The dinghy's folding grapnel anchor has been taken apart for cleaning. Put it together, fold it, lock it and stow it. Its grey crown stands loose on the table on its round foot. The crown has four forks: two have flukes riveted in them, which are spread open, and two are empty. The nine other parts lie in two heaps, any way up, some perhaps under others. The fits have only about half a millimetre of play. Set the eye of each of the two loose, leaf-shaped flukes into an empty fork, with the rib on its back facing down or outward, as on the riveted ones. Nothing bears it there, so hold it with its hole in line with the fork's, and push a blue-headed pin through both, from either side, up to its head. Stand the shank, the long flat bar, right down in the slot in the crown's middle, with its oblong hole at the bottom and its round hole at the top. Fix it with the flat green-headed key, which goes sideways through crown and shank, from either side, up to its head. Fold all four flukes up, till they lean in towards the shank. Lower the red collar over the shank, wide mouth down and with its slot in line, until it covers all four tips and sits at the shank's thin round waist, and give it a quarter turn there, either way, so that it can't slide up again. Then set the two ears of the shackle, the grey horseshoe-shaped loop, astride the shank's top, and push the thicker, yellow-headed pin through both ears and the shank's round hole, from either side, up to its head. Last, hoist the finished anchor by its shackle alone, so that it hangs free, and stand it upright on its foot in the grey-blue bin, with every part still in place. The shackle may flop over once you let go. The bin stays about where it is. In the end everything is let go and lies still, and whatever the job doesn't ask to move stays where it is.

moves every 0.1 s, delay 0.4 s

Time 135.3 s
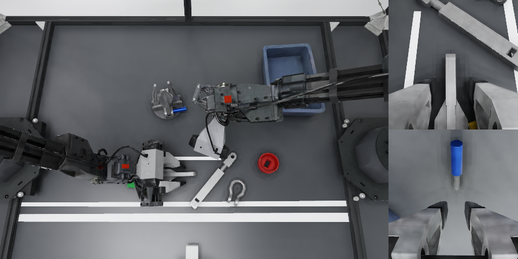C573 R526664315512594533406500534016 L500672271579562501502499400031

hold
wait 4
L499500501500500501470
L499500501500500501470
L500499500500500500484
L500500499500500500491
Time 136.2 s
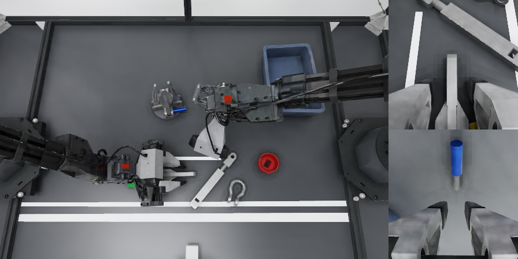C573 R526664315512594533406500534016 L500672271579561502503499400031

L500500500500500500491
L499500500500500500491
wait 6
L500496500
L500492500
L501481500
L504469500
L505464499
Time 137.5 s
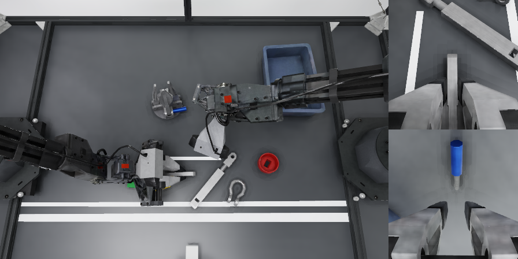C573 R526664315512594533406500534016 L500672271578562502504499400010

L505465499
L505476499
L506485499
L505490499
L506490500500501497491
